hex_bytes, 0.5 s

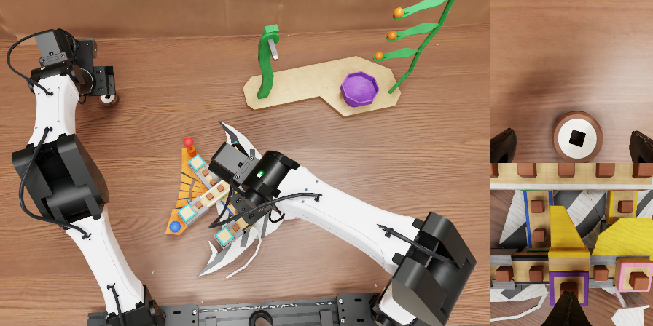R 21 766 192, -5 99 12, 77 -4 64, 0. L -381 804 517, -4 85 53, 100 1 6, 76. Camera 888, 0 94 34, 100 0 0

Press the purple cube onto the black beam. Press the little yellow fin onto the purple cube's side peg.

7E580886E800800800FFF800800800800800800312
